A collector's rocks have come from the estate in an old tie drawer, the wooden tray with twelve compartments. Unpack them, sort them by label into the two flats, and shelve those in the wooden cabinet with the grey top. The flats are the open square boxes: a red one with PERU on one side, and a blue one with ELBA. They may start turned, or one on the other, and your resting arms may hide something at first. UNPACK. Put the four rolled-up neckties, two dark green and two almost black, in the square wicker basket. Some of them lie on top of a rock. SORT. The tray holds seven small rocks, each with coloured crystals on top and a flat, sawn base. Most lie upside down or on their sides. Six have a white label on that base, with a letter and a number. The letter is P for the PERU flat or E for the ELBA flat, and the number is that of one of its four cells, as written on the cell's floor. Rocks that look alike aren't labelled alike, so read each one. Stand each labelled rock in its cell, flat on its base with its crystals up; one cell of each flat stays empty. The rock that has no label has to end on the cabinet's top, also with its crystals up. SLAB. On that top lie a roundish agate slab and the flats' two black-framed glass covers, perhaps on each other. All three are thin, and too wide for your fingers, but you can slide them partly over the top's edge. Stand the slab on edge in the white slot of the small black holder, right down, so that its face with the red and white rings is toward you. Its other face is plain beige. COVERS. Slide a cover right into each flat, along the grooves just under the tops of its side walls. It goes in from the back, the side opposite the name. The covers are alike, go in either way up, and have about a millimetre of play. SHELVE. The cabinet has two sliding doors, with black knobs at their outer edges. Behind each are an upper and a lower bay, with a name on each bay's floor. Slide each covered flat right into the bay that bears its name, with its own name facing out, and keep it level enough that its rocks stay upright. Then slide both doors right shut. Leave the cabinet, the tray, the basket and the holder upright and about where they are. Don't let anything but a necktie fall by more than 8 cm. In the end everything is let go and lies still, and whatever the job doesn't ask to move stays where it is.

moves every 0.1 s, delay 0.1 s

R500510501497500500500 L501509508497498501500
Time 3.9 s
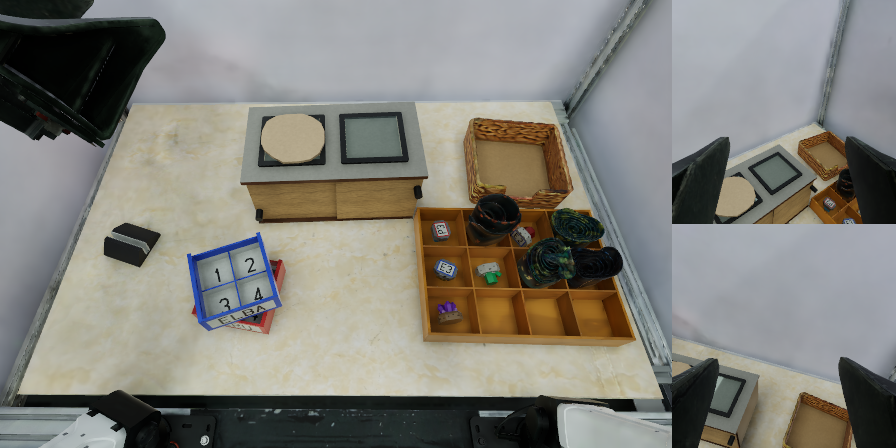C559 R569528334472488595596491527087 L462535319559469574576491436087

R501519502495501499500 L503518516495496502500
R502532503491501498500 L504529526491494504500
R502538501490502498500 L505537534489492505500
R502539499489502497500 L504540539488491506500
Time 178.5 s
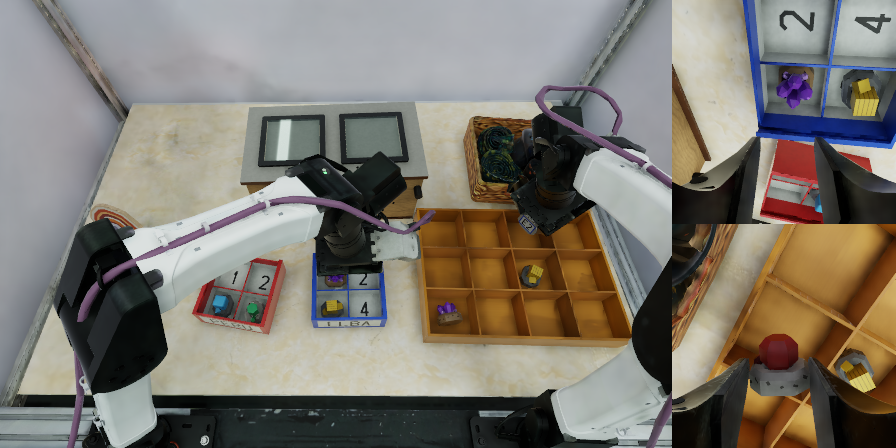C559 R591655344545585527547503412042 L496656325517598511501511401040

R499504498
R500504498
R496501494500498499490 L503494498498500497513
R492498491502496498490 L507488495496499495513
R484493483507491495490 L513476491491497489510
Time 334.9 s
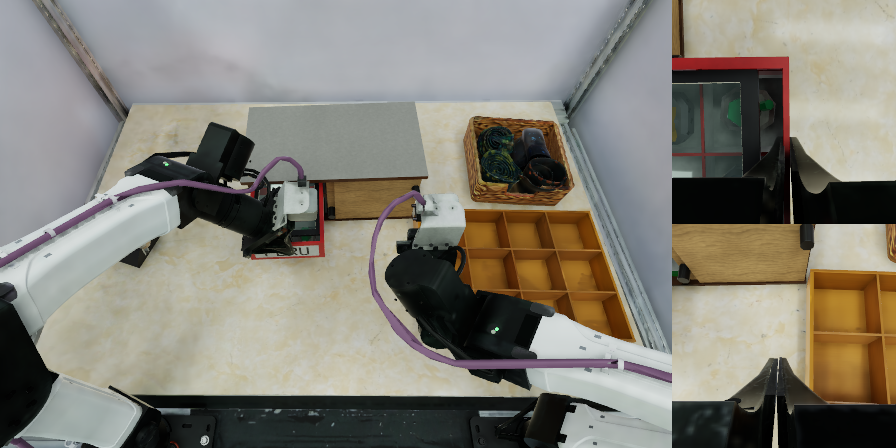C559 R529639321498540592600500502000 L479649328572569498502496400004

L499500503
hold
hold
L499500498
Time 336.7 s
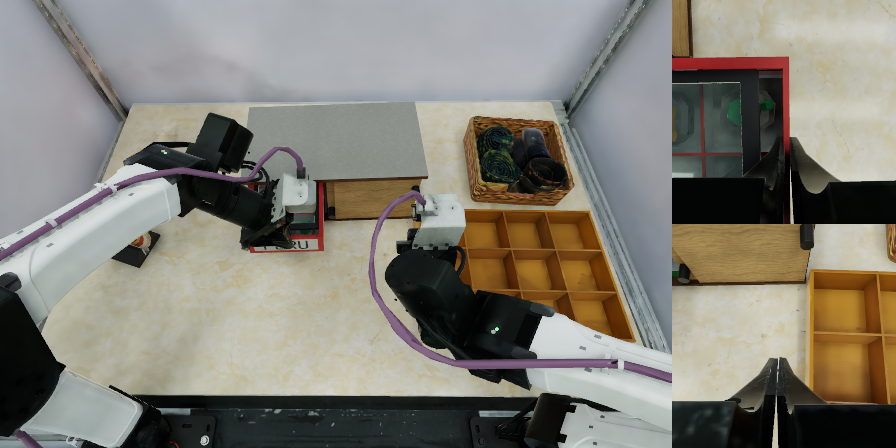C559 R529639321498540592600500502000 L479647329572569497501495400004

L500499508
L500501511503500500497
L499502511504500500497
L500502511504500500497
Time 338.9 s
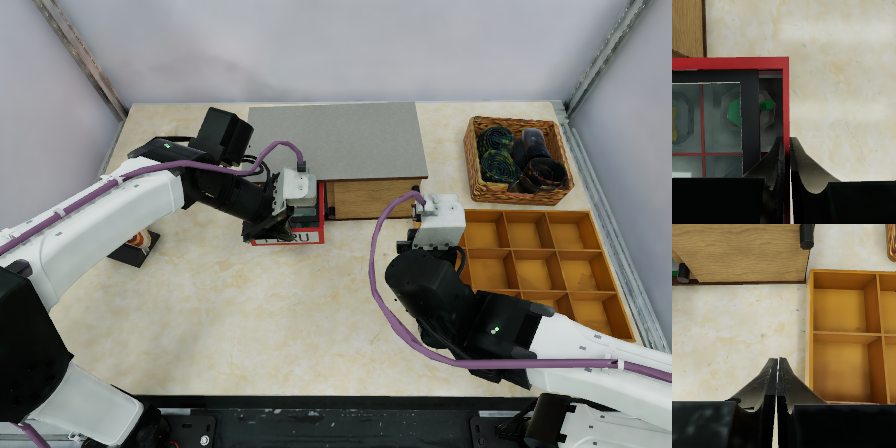C559 R529639321498540592600500502000 L479647333573569499501497400004

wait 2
L499501503
L499502506
L498503512502500500497
L499504516503501500497
L498504518
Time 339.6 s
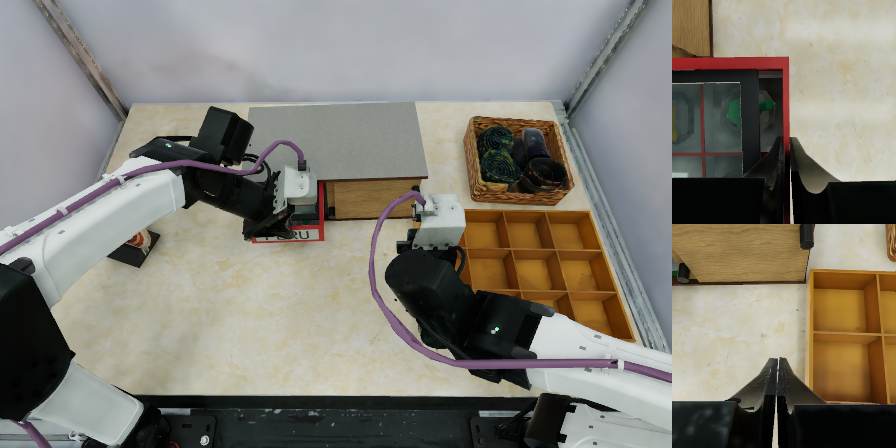C559 R529639321498540592600500502000 L479648336572569502502500400004

L498504518
L498503517
L498503516
L499503513497502500497
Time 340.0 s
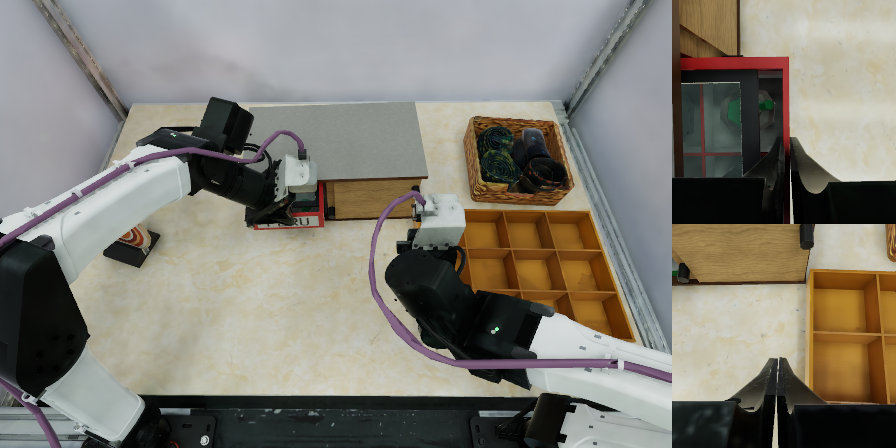C559 R529639321498540592600500502000 L479649344572569504503503400004

L499503510497502500497
R499499501 L499503503496502500497
R499498502501500501500 L498505498496502500497
R490499504503500501500 L497504495496502500497
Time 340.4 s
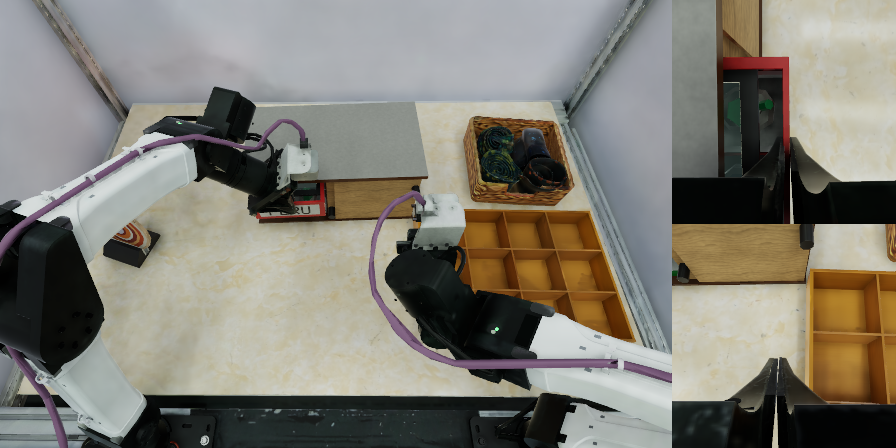C559 R529639321498540592600500502000 L480649349572569505502505400004

R480500507505500502500 L497504494496502500497
R467502511508500502500 L497504494495502500514
R458499514511501503500 L497504493495502500511
R453494517513501504500 L497505492495502500509
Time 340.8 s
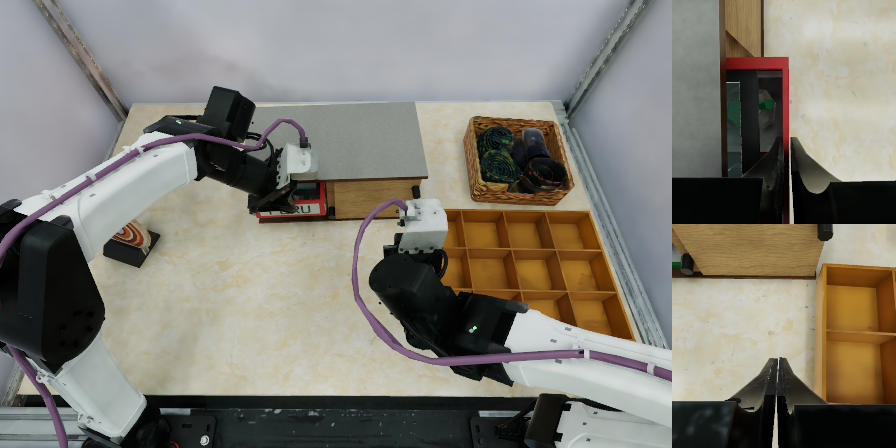C559 R523645321498540592600496504000 L480647351573568507501508400014

R450486520515502506500 L496510485491501501500
R447479522517503508500 L495511483489500502500
R447477523518503509500 L494509482489499502500
R460476518515503508500 L494509482489499502500
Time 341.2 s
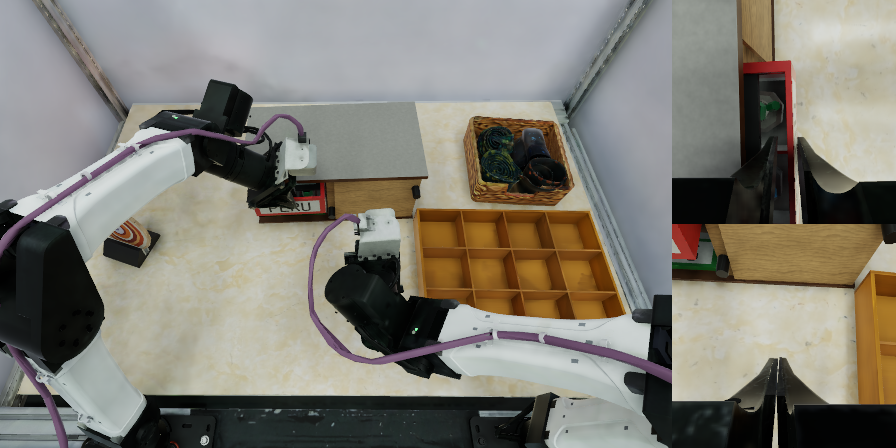C559 R509649325497532595600494505000 L480646351574567507500510400014

R462478518514503508500 L492506480488499502500
R460477518515503507500 L490502479488499502500
R451480519515503507500 L489498478488499502500
R461483514513502506500 L491500477488499502500
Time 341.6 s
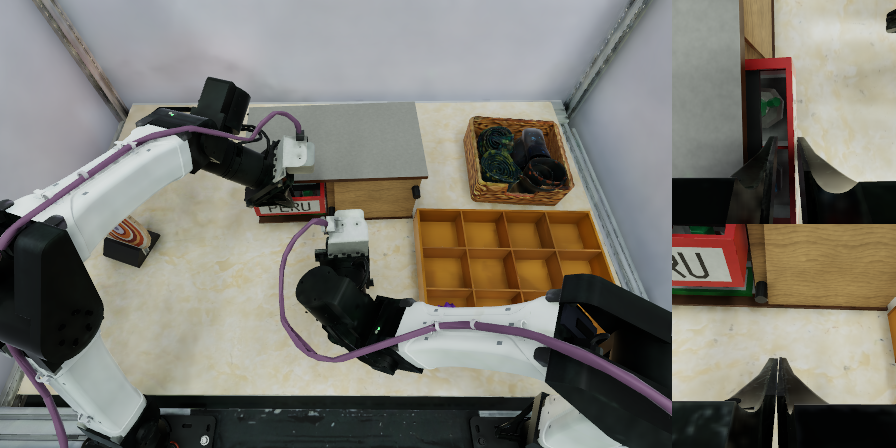C559 R498650330497523597600496505000 L478645351573568506500509400014

R461482513513502507500 L490495475489499502500
R461479515514503508500 L489489472489500502500
R452479517515503508500 L488482470489500502500
R463482512511502507500 L490485471489499501500
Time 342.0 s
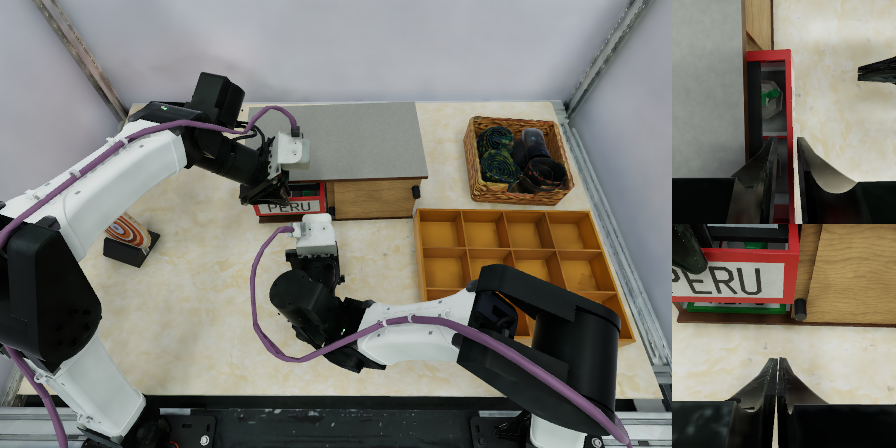C559 R486652334497513599600497504000 L476642351573568506500509400014

R470483509510501505500 L491486471490499501500
R474483508509501504500 L491489470489499501500
R478482508508501505500 L488494470489496501500
R484486504505501503500 L486497471489493501500
